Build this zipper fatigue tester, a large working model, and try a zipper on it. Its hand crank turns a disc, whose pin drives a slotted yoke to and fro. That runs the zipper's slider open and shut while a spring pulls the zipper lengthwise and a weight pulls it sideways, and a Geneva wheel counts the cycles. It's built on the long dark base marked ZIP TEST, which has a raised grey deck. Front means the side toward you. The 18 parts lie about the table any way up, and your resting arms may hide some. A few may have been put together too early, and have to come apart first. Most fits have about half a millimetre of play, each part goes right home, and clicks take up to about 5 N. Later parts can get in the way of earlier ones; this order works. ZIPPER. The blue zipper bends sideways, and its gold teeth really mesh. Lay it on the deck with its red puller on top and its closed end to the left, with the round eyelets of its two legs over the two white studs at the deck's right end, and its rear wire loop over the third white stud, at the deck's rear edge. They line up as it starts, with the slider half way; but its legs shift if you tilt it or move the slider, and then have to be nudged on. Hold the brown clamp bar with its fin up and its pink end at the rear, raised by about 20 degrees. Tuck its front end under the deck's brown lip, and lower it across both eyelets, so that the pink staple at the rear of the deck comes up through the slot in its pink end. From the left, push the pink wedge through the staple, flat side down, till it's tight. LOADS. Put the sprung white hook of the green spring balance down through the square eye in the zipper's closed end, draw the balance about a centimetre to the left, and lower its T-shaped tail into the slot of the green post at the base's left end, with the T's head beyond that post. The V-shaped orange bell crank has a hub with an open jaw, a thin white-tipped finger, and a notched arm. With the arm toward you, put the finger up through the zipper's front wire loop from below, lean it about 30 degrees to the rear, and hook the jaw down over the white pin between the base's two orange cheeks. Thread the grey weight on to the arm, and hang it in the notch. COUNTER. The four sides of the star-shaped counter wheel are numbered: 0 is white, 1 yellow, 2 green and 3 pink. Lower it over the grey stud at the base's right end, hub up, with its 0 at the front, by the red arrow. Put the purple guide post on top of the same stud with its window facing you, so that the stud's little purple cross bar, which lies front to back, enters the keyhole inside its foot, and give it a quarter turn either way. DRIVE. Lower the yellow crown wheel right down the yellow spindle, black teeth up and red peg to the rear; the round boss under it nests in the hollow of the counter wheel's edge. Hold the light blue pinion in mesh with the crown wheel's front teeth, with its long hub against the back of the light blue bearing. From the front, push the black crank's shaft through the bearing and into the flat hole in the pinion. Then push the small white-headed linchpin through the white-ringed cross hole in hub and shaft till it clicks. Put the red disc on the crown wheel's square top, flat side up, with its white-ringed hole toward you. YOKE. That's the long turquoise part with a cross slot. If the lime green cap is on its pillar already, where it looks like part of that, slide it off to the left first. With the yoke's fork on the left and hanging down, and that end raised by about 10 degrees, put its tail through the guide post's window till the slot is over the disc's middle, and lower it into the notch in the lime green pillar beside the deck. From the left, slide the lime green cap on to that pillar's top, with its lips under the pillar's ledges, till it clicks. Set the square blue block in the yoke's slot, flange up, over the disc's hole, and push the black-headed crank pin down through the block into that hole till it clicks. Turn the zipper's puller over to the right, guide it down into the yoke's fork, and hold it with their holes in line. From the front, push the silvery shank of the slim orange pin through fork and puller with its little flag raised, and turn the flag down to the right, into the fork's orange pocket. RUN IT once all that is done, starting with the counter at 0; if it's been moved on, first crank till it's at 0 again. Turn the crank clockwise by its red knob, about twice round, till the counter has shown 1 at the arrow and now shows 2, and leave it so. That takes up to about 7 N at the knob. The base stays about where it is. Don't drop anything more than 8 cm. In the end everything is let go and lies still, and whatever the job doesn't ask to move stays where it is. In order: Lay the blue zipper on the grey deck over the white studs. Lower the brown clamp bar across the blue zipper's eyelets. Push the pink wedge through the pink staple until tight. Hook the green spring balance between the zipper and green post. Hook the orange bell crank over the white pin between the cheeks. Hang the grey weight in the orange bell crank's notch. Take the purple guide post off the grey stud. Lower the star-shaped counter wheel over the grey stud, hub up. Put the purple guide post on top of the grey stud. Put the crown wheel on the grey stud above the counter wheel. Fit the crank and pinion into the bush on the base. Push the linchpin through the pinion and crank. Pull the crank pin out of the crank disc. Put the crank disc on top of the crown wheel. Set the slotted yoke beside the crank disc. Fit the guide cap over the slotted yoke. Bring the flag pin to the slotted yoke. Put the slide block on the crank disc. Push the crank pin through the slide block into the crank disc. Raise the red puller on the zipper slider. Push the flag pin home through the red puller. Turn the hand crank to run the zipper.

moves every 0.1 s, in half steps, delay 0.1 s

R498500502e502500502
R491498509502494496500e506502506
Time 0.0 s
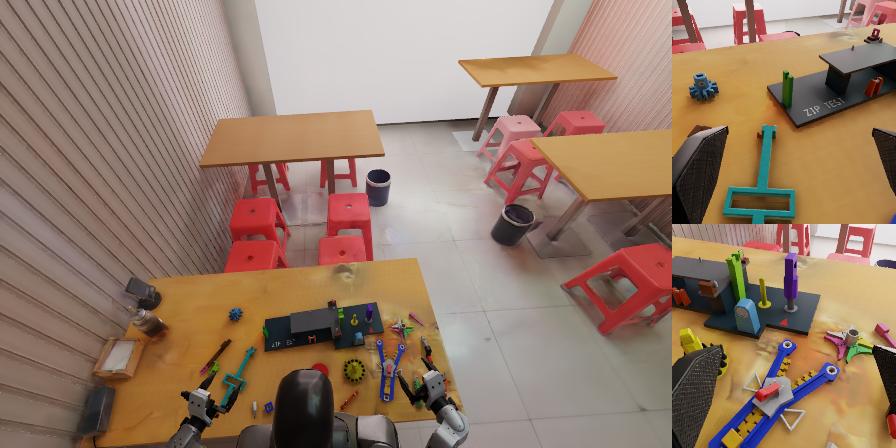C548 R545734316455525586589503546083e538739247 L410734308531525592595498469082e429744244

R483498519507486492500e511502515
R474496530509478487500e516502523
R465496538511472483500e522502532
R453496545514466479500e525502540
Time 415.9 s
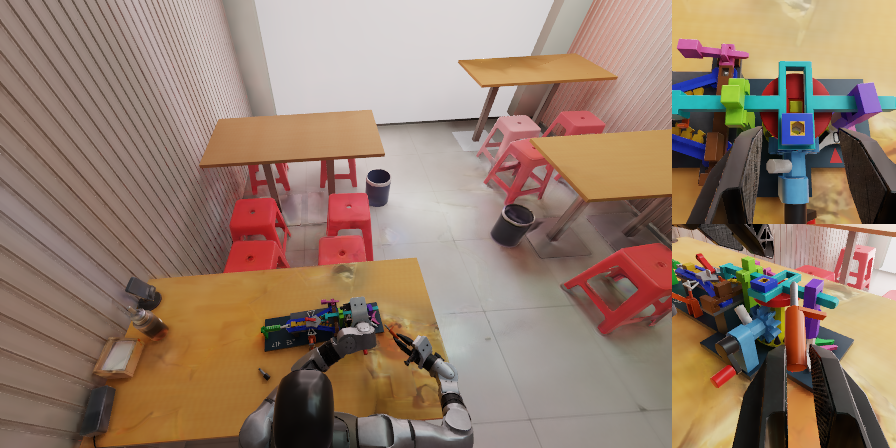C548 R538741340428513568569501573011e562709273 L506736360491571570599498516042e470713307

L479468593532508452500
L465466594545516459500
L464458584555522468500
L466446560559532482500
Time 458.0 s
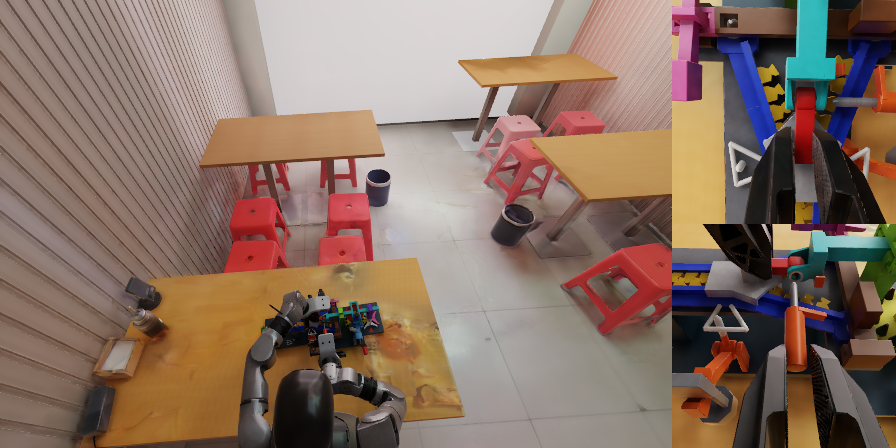C548 R480754344485546588599500517011e530741295 L475754361537593507518501402009e443704315

R504496504
hold
R500498502
R500500506
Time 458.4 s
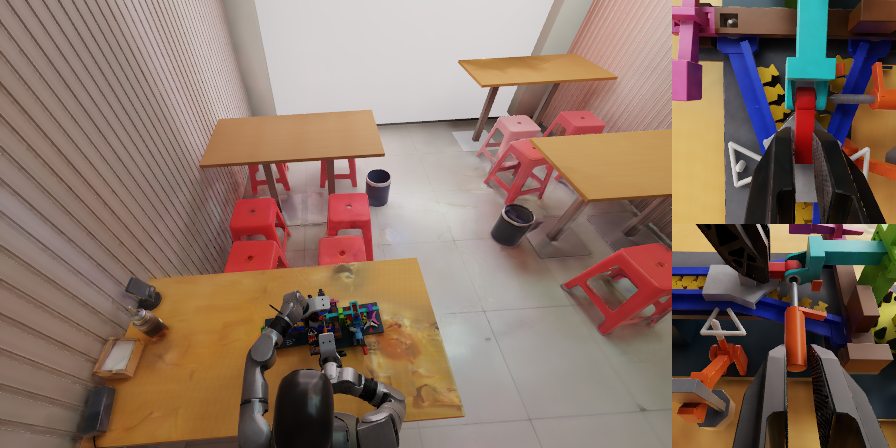C548 R480754345485545588599500517011e530742294 L475754361537593507518501402009e443704315

R499500508
R499500510
R499500510
R499500510
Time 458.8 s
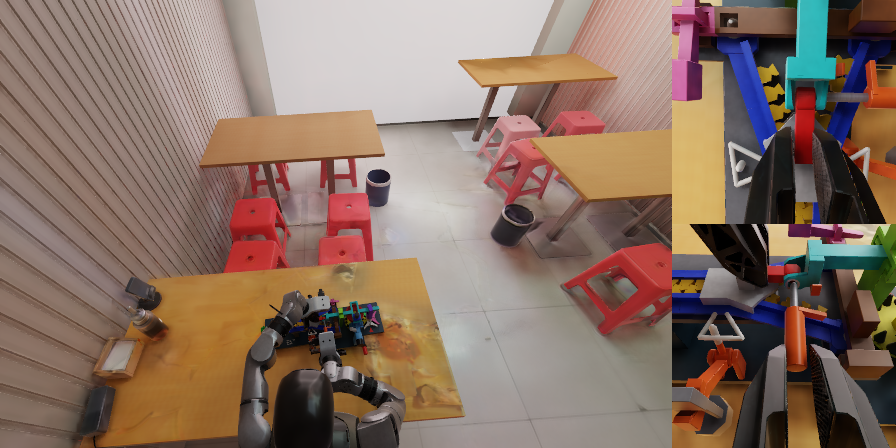C548 R480754346485545588599500517011e530742294 L475754361537593507518501402009e443704315

R499500510
R499498510e490506495
R499500510e490506495
R501500512
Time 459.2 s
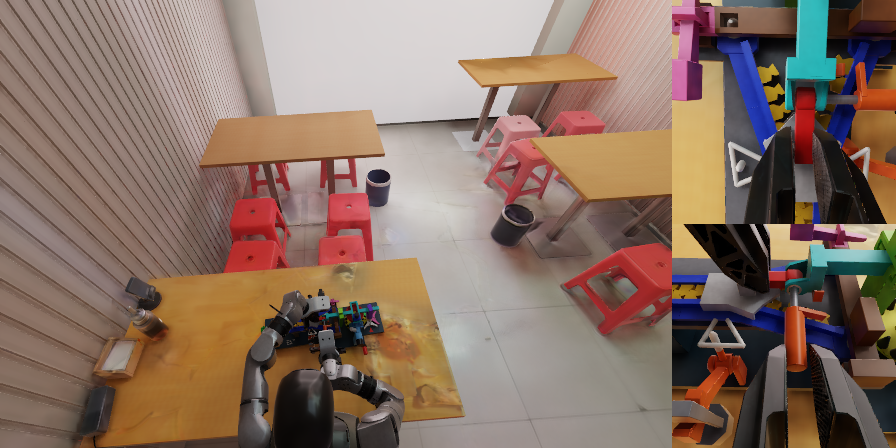C548 R480754347485545588599500517011e529742295 L475754361537593507518501402009e443704315

R501500512
R501498512
R501498508
R502498506
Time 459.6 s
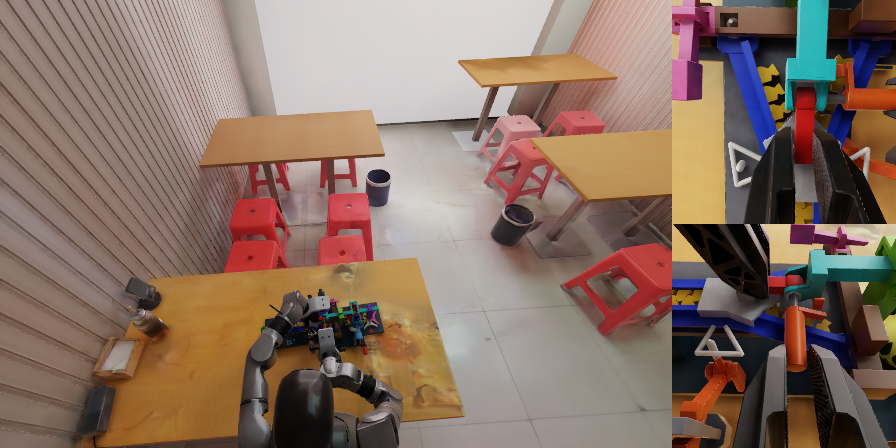C548 R479754349485545588599500517011e528742295 L475754361537593507518501402009e443704315

hold
hold
R500498502502500500514
R500498502502500500509
R500498502502502500506
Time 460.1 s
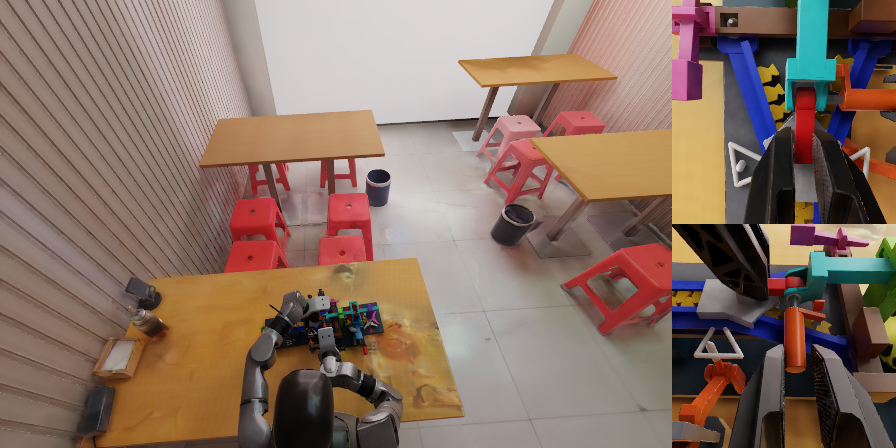C548 R479754349485545588599500517017e528742295 L475754361537593507518501402009e443704315

hold
hold
hold
hold
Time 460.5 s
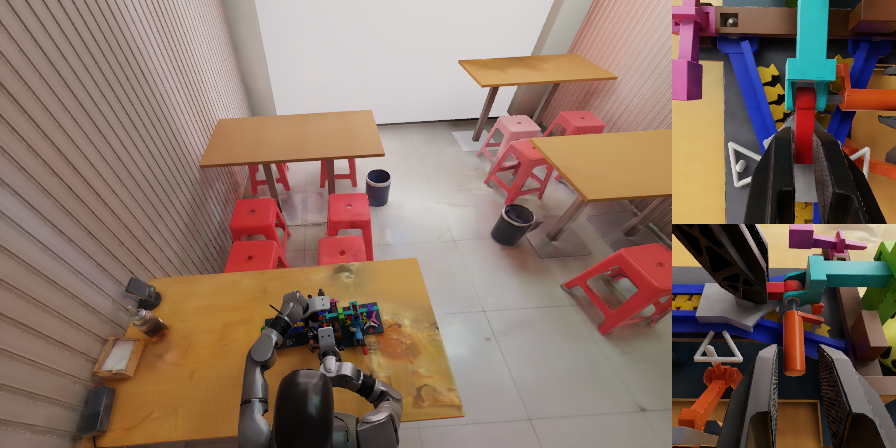C548 R479754349485544588599500516020e528742294 L475754361537593507518501402009e443704315

hold
R500502498503498510500
R500500498508498523500
R498498498519500546500
R496490500525502564500
R498486504530506576500
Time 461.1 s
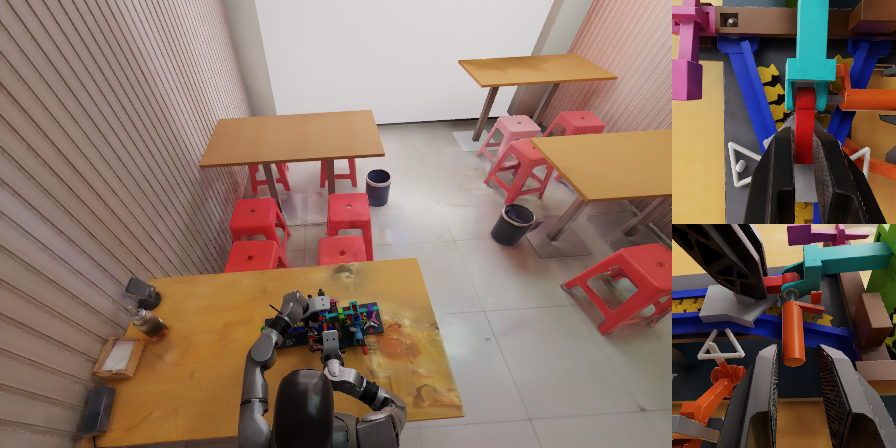C548 R479755349479537590597517516020e530744288 L475754361537593507518501402009e443704315

R498482506534510581500
R500484504526512578500
R506486504515512571500
R506492502504506556500
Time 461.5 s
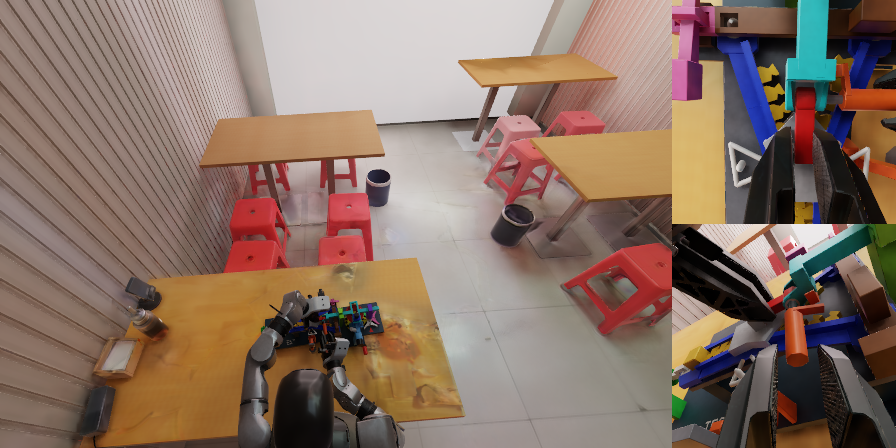C548 R478754349473511596580558516020e528748276 L475754361537593507518501402009e443704315

R504498500497500546500
R502502498496498526500
R498502496497498512500
R496502496
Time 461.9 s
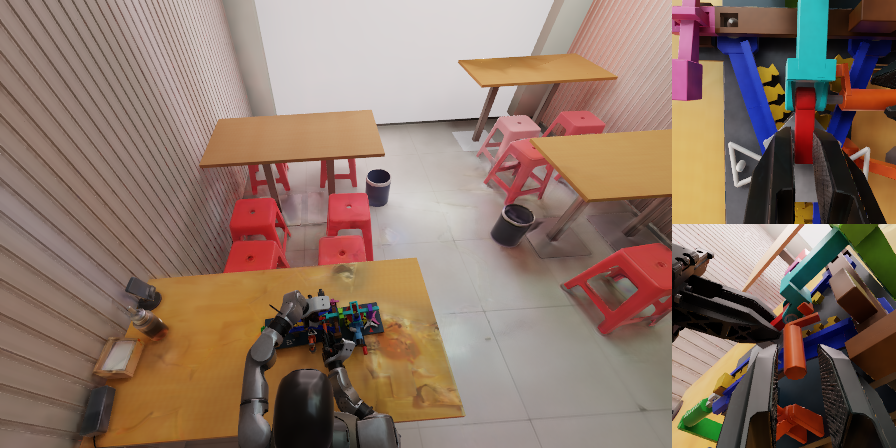C548 R479753350473504596565575515020e525749274 L475754361537593507518501402009e443704315

R496502496
R496502496
R496502496
R496502496
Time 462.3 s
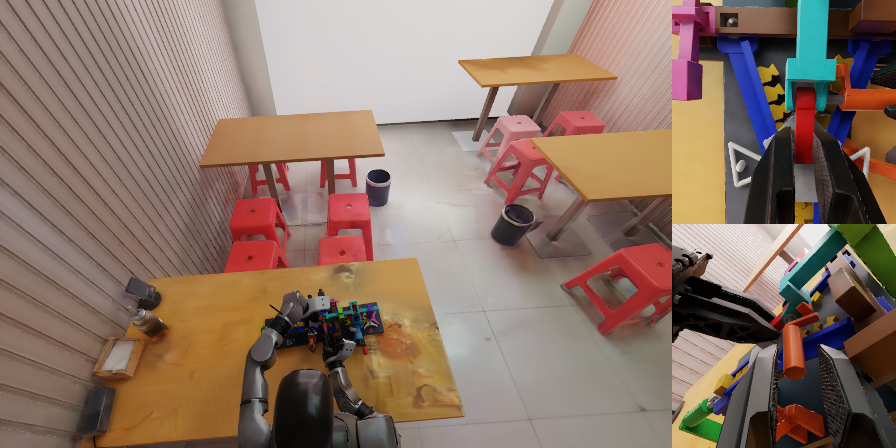C548 R479753350473505596564575515020e525749274 L475754361537593507518501402009e443704315

R496500496
R496500498
hold
hold
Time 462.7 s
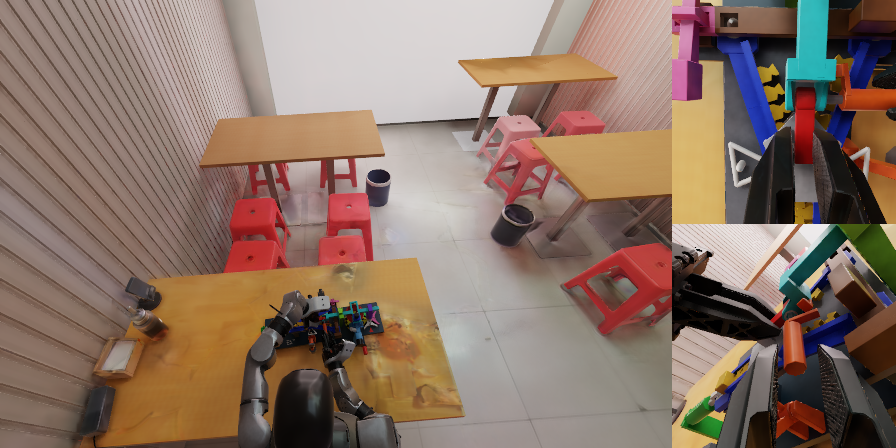C548 R479753350472505596564576515020e525749273 L475754361537593507518501402009e443704315

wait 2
R500500500500500500480
R500500500500500500480
R500500500500500500490
R500500500500500500490
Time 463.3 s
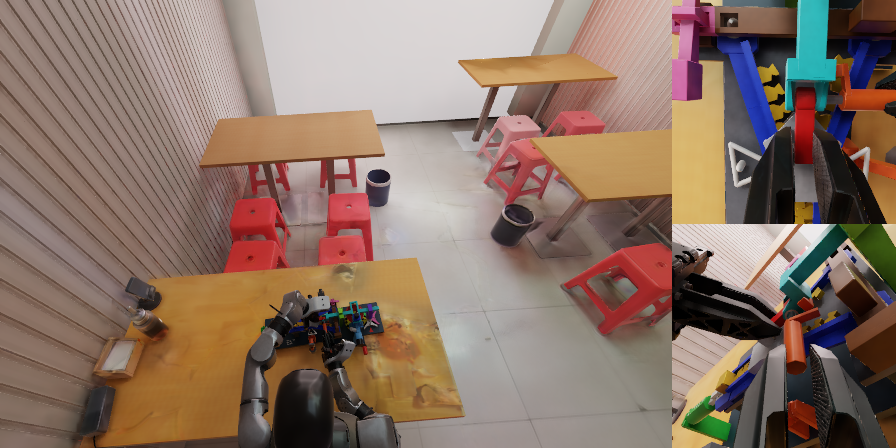C548 R479753349472505596564576515011e525749274 L475754361537593507518501402009e443704315

R500500500500500500490
R500500500501502488490
R502498500502502474490
R502498500504504448490
R502496498505504428490
R502498498511506411490
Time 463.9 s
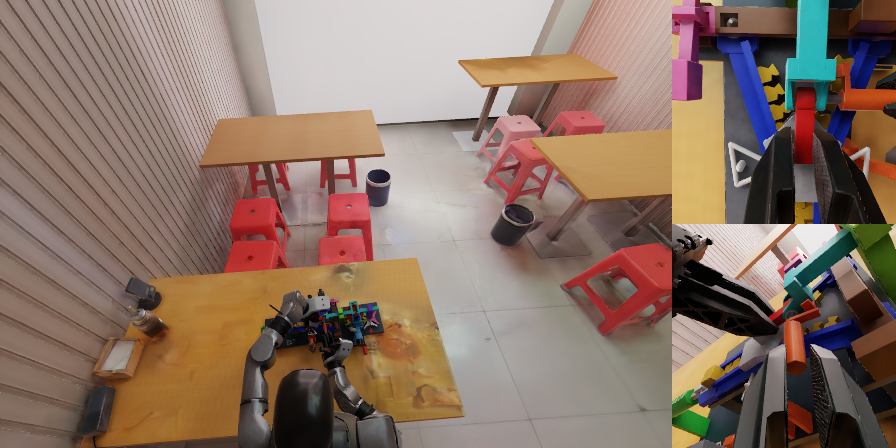C548 R479753350475509596577562514011e526749276 L475754361537593507518501402009e443704315

R502498498515506403490
R504498498517506403490
R504500498515506405490
R504500500514504423490
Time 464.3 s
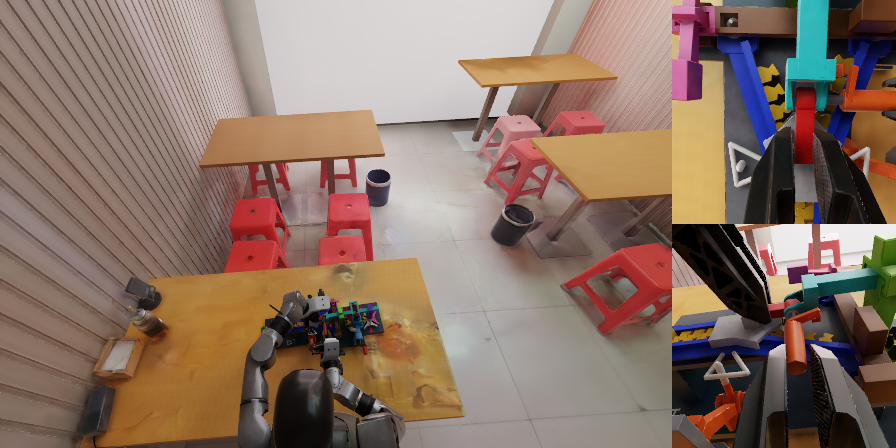C548 R479753349483513598598509516011e529747283 L475754361537593507518501402009e443704315

R506500500511504439490
R506498500506502466490
R506498502503502484490
R506498502
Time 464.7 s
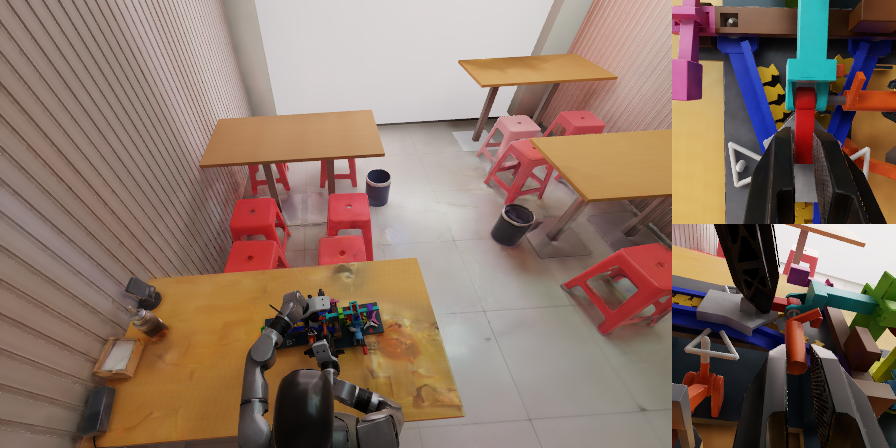C548 R479753349488513598596477515011e528745288 L475754361537593507518501402009e443704315

R504498504
R504498504
R506498504
R506498502
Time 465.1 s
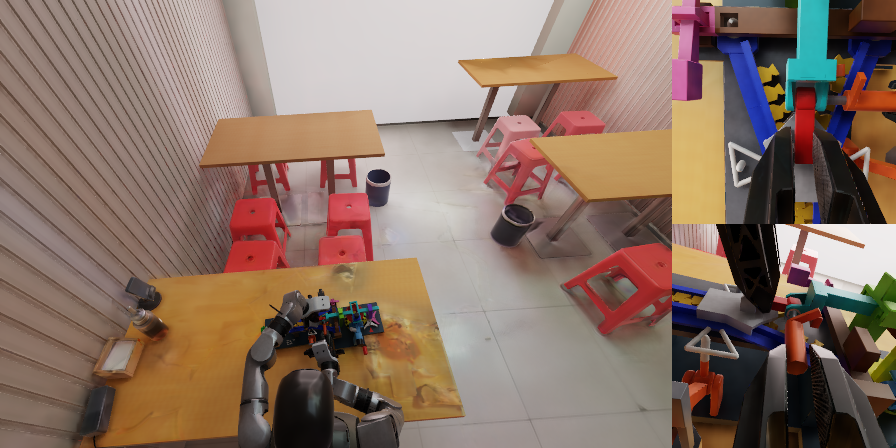C548 R479753349488513598596476515011e528745288 L475754361537593507518501402009e443704315

R504498502
R504498502
R504498502
R504498502
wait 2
R502498502500500498490
R502498504498498498490
hold
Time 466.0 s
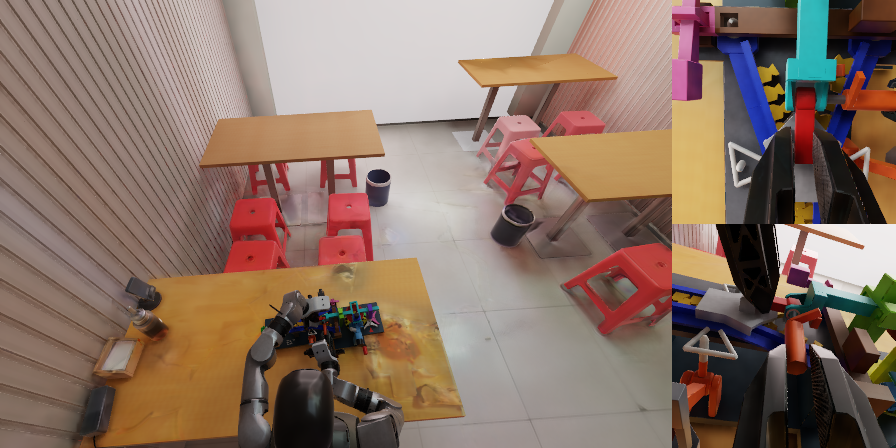C548 R479753349488513598596475515011e528745288 L475754361537593507518501402009e443704315

hold
hold
hold
R500500504
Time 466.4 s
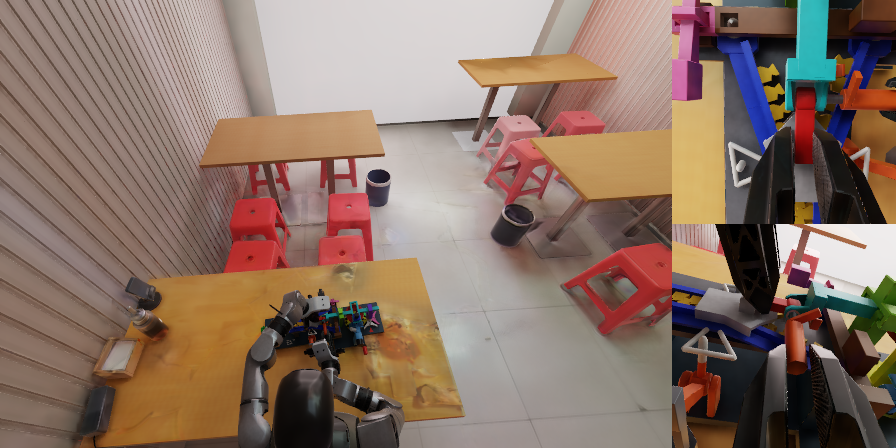C548 R479753350487514598595475516011e528745288 L475754361537593507518501402009e443704315

R500498506
R499498510
R499498510
R499500512
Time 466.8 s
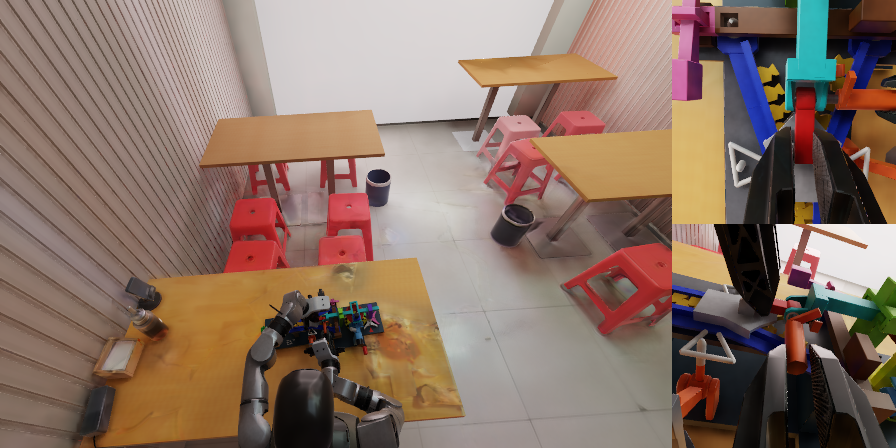C548 R479753350487514598595475516011e528745289 L475754361537593507518501402009e443704315

R499498512
R499498510
R502498506
R502498504
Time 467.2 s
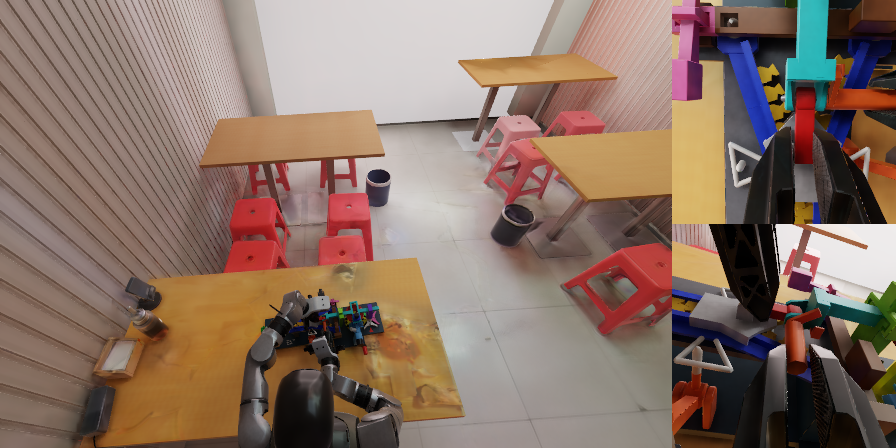C548 R479753352487514598595475517011e528745290 L475754361537593507518501402009e443704315

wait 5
R500500500499500508490 L502500500
R498502498497498514490 L502498500
R498500498496498526490
R498500496494498534490
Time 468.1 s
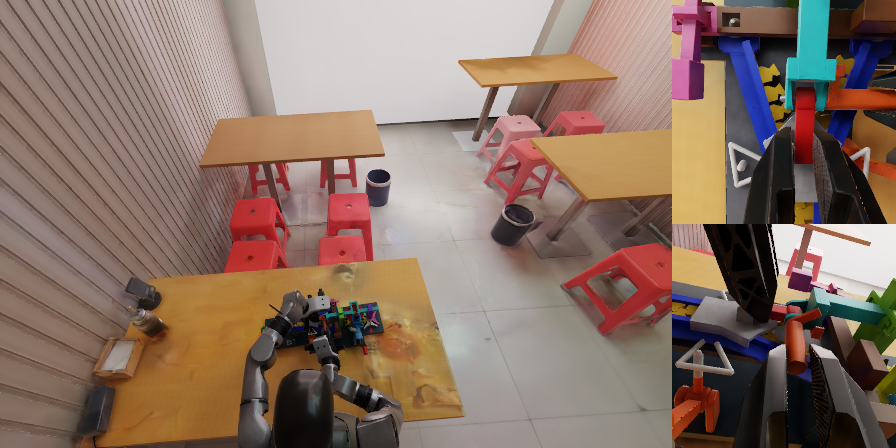C548 R479753352486514598597480517011e528745289 L475754361537593507518501402009e443704315

R498500498493498540490 L502498500500502500514
R498500498493498542490 L502498500500502500511
R496500498493498542490 L498488500502502500508
R496502498493498542490 L494478502
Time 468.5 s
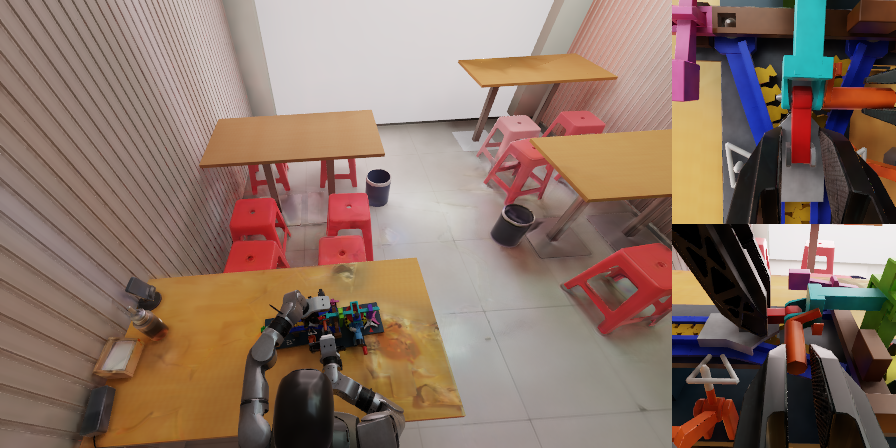C548 R479753352482514597598503518011e529746286 L475754361537593506518500402019e443704315

R496502498493498542490 L488460499
R496502498493498542490 L484446499
R496502496491498541490 L482444497
R496502496491498541490 L484448495
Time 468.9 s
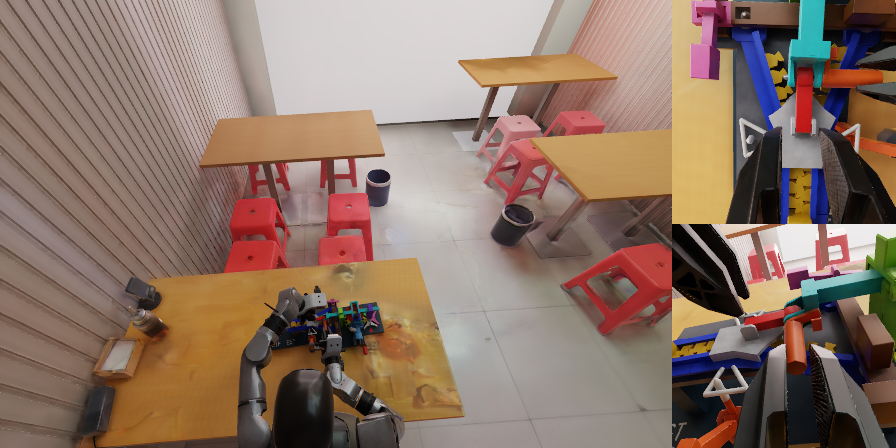C548 R479753352479513597595527517011e528747282 L471747361536593508518501402019e440701314

R496502498494498534490 L492468495
R496502498494498528490 L498484498
R496502498497498516490 L502494500
R496502496497498508490 L502494502
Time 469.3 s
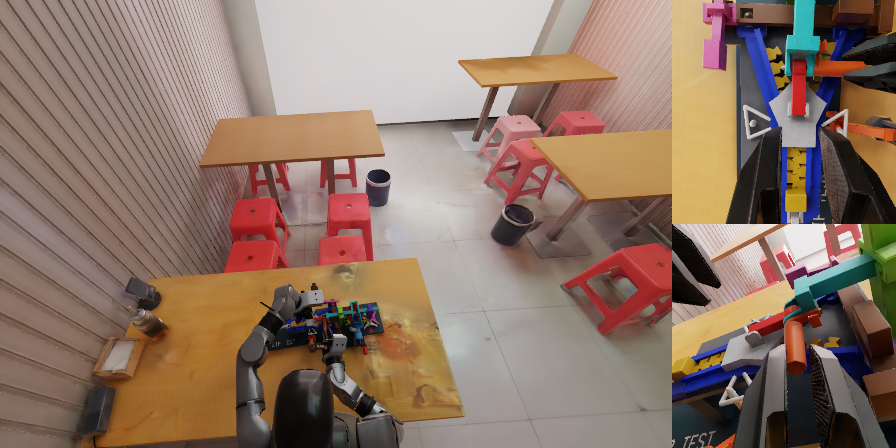C548 R479752352476512596588545516011e528748280 L470743360536593507518501402019e438698314

R496502498 L502494502
R496502496 L502494502
R496502496 L502496500
R494502496
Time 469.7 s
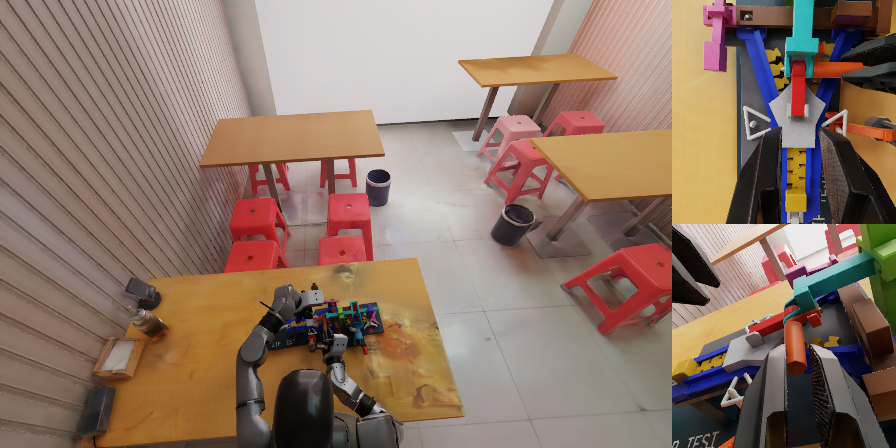C548 R479752352476512596587546516011e527748280 L470742360536593507517501402019e438697314

R494502496
R496502496
R496502498
R496500498
R498500498500500500490
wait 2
R498500498500500500514
R498500498500500500509
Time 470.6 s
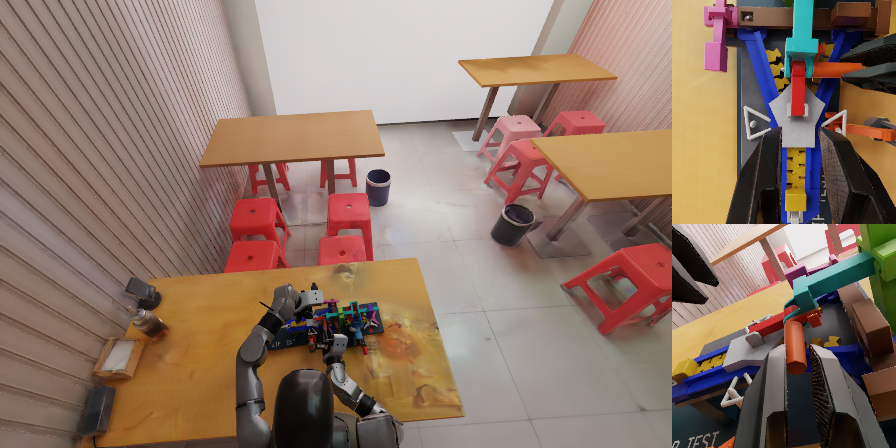C548 R479752352476512596587546516012e527748280 L470742360537593507518501402019e438697314

R494500498500498502506
R494504494
R494506494
R494506496
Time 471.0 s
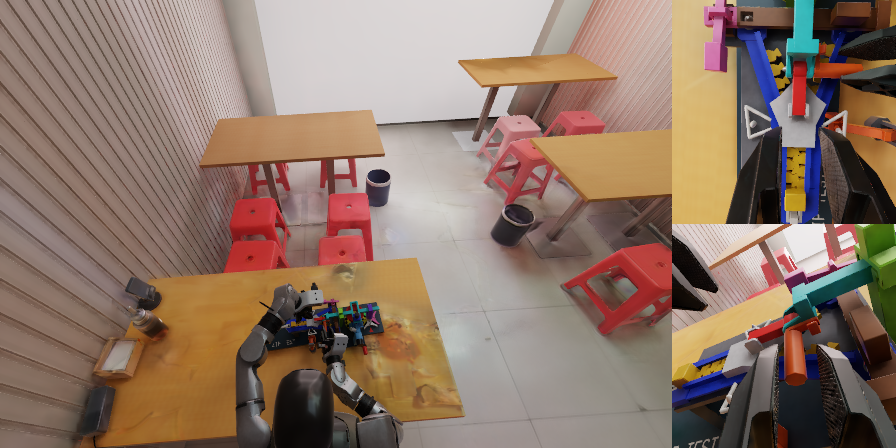C548 R479752353477511597587547516019e527748280 L470742360537593507518501402019e438697314

R497504488496496498500
R499504480494496498500
R503500466488494497500
R503496456486490499500
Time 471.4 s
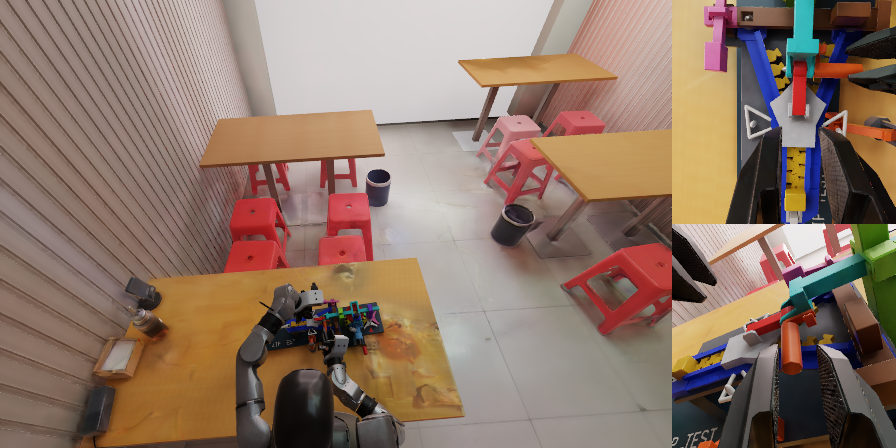C548 R480752351477514596588545515019e529748279 L470742360537593507518501402019e438697314

R499492454486488501500
R497492456486488503500
R492492471492492503500
R491494483496494502500
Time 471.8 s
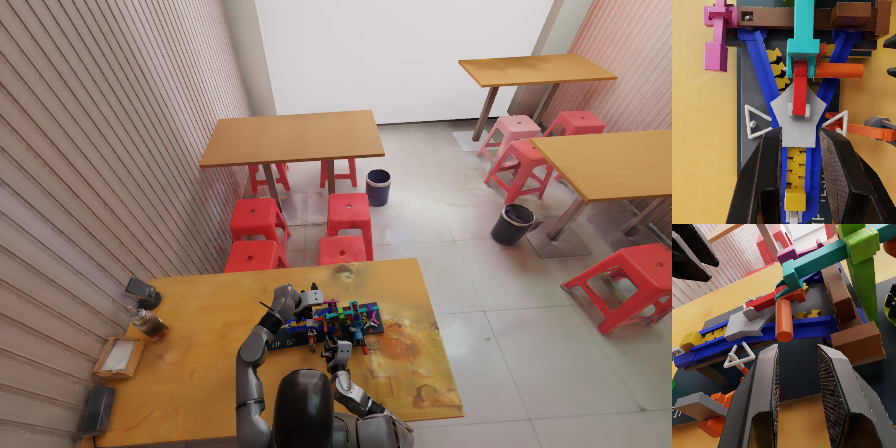C548 R482752344474522594588545514019e534746276 L470742360537593507518501402019e438697314

R490498493
R492498495
R492500495
R492500495
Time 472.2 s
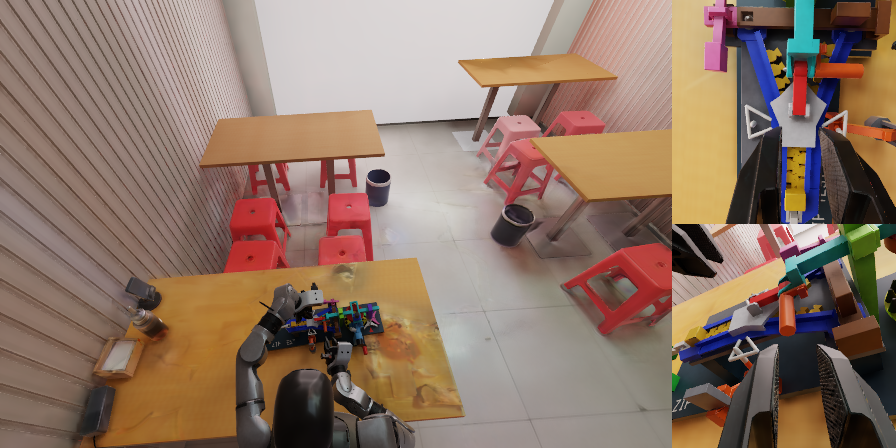C548 R482752343473522594588545515019e535746276 L470742360537593507518501402019e438697314

R492498495
R494498498
hold
hold
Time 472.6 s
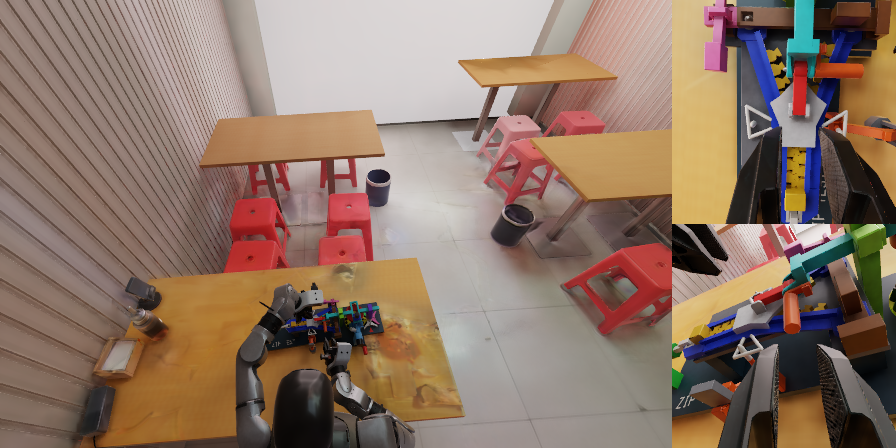C548 R481751342472523593588546516019e535746275 L470742360537593507518501402019e438697314

hold
hold
R519498481500502496513 L486492497499498488500
R537498461499502492513 L473482492500496476500
R574504449493502479506 L453488481501488462500
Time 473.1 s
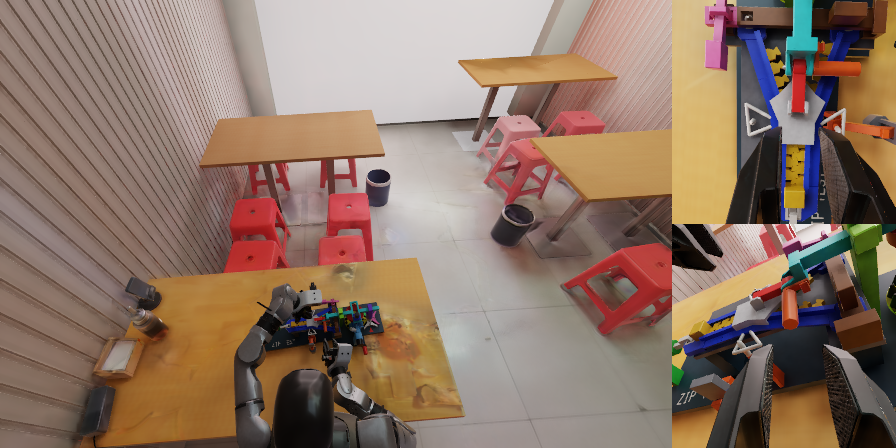C548 R483752340472524593588545515028e537745274 L468741360540591508519500402019e434698312

R598506453492502467500 L444498470502484452500
R607512458487500459500 L443496460508482450500
R603516463485498459500 L445486456514480453500
R594522473483494457500 L448472450519476461500
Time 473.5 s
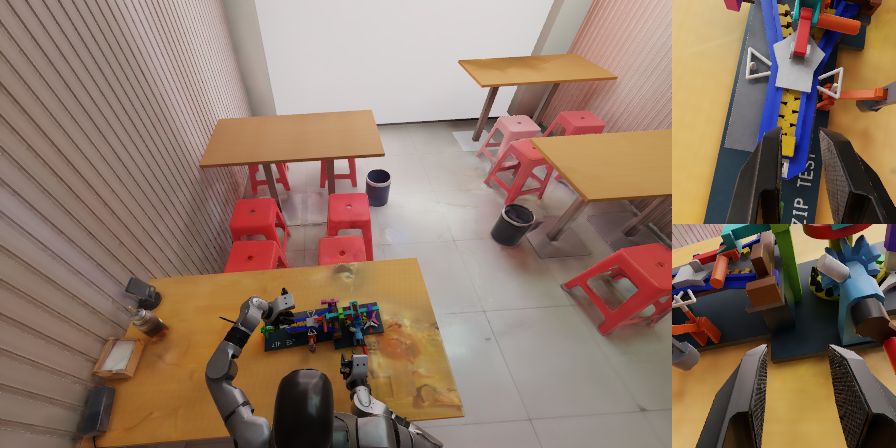C548 R501755331478536591596525513031e551734267 L453742355560578517534494406019e416701302

R586526482481492458500 L450466446520474467500
R556526504486496469500 L458460441520474475500
R535526519489498481500 L464458439518474479500
R519520517495500490500 L478462440515478487500
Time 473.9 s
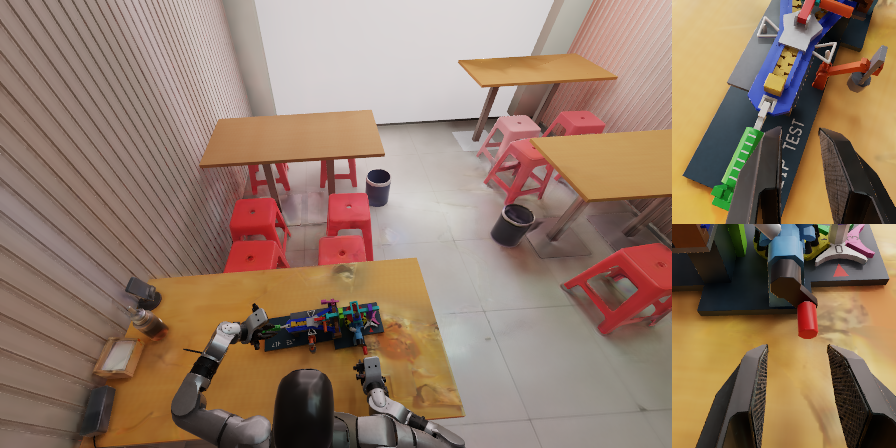C548 R513760328484550585599505516031e559722266 L439738345565566537552497414019e403700283

R518514507497502492500 L488470443513480493500
R512506503 L503484456508486497500
R510502505 L507498464502488496500
R510502503 L507506480498494496500
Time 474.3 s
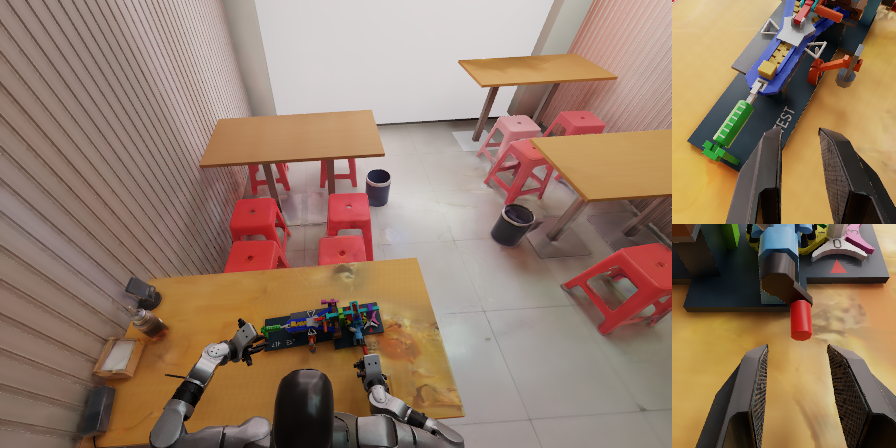C548 R514762329484552584599503517031e559722268 L436733335561562549561502421019e402692268

R510502503 L503508490
R508500503 L500508498
R506498502 L498508498
R504498502 L498508498
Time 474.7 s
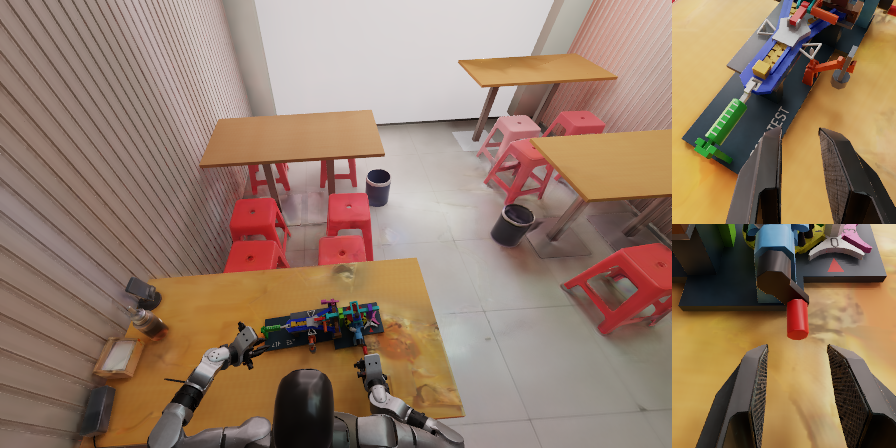C548 R515762329485552584599502516031e559722268 L437733334561561550563501422019e402690266

L498508498
L500504498
hold
hold
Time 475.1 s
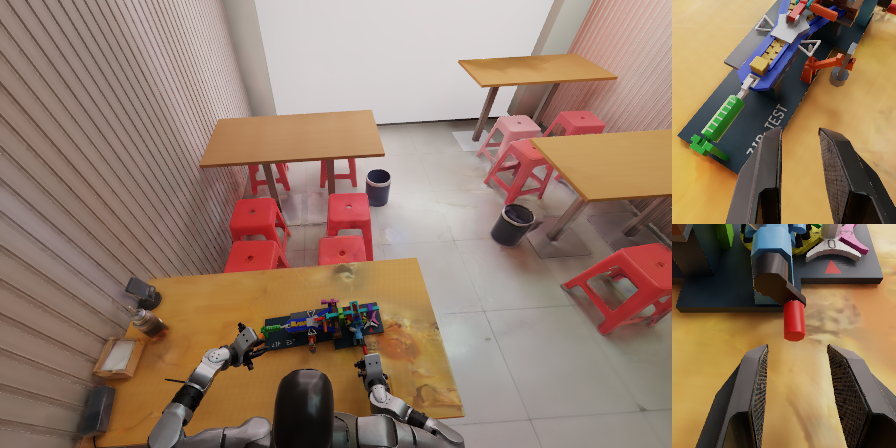C548 R515762330486552584599502516031e559722268 L437734333561561550563500422019e402690267

hold
hold
R499506508
R499510516
R494520528
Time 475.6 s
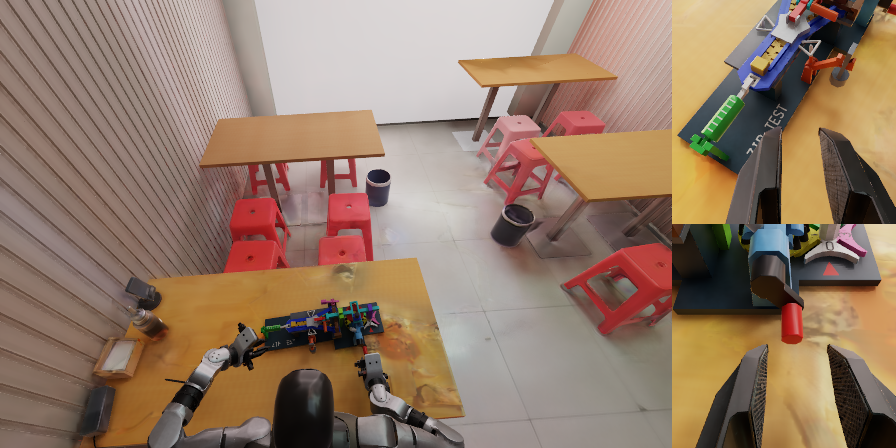C548 R516762331486551585599501515031e559723268 L437734333561561550563500422019e402690267

R492528531
R494530530
R496528524
R495520514
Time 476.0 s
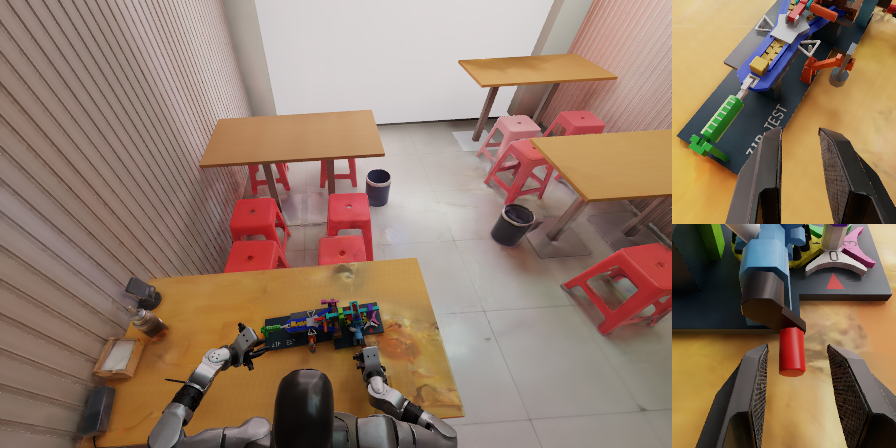C548 R515765337486550585599500515031e557727272 L437734333562561550563500422019e402690267

R496512506
R496504500
R496502500
R496500500500498502474
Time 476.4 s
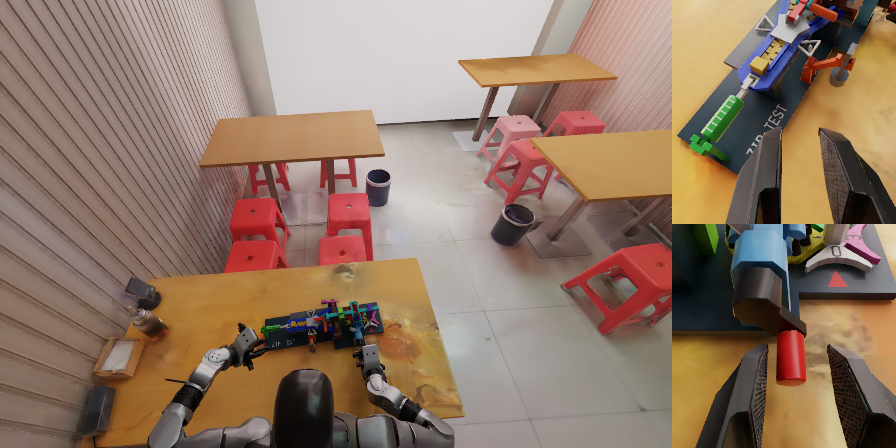C548 R515767338487551585599500515031e556728273 L437734333561561550563500422019e402690266

R496500500500498502474
R496500500500498502488
R498500500500500502493
R498500500500500502493
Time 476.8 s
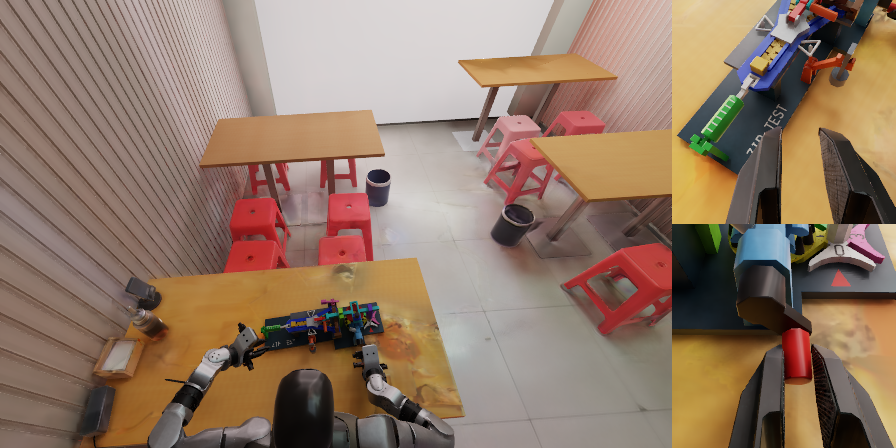C548 R514767338486552584599501516013e556728273 L437734333561561550563500422019e402690266

R500498500500500500493
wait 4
R492502497500498502490
R484506495498496504490
R479508492498496504490
R480508493498496504490
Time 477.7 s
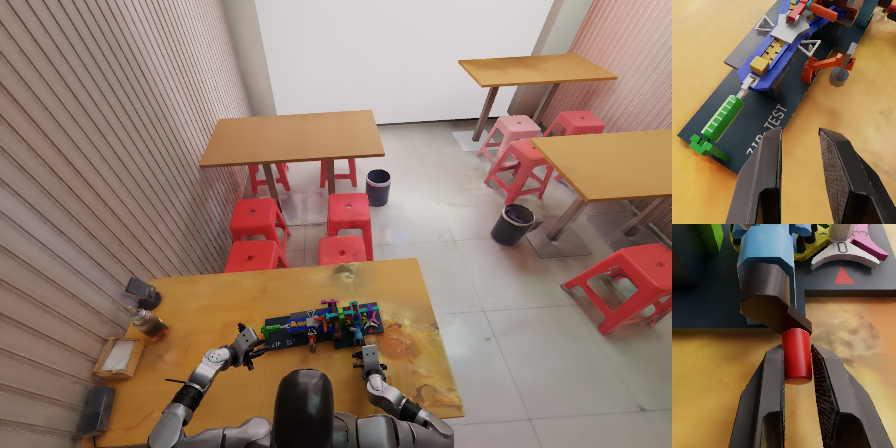C548 R514768338486552584599502516013e555729273 L437734333561561550563500422019e402690266

R476504494500494504490
R472502496502494502490
R470500496502494502490
R470494498504496502490
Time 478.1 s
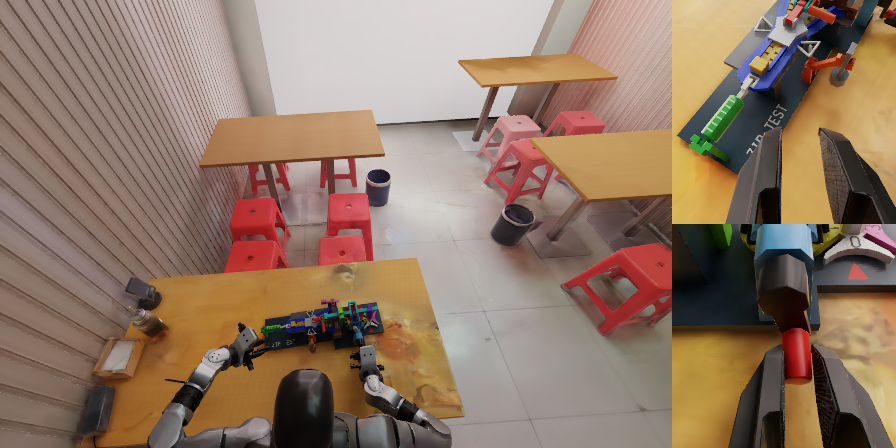C548 R511769337485552584599503516013e554730273 L437734333561561550563500422019e402690266

R472488498
R470486500504496504490
R470482500506496504490
R474478502506498502490
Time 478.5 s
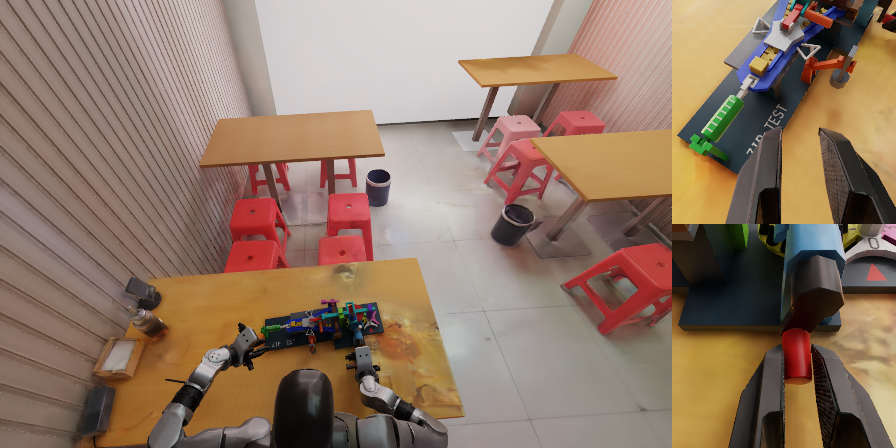C548 R508768337484552584599503517013e553732274 L437734333561561550563500422019e402690266

R480478505506498500490
R482472505506498502490
R484470505506500502490
R487472507506502502490
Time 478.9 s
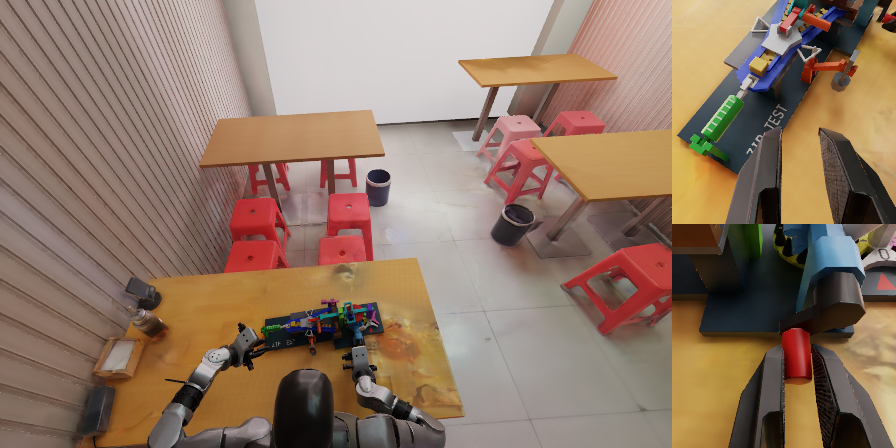C548 R505766337484551584598502517013e552733275 L437734333561561550563500422019e402690266

R493472508506502502490
R495468508506502500490
R497470508506502500490
R503472508
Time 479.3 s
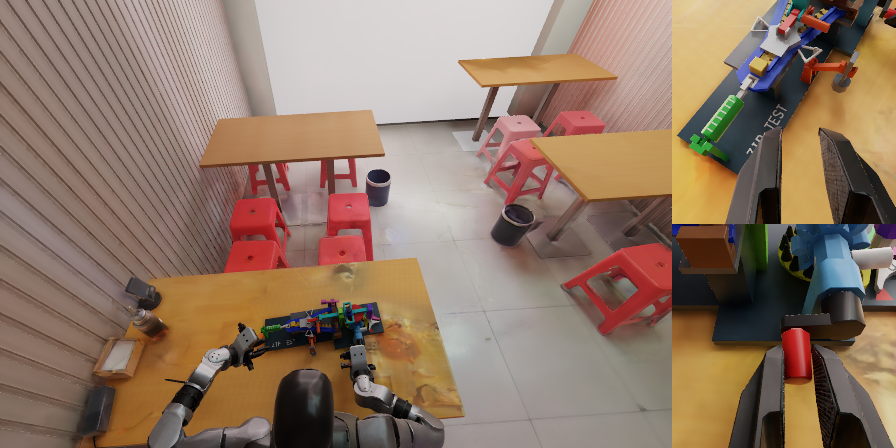C548 R504763337485551585599502516013e552733277 L437734333561561550563500422019e402690266

R507472509504502500490
R507474509
R512478507502502498490
R516478507
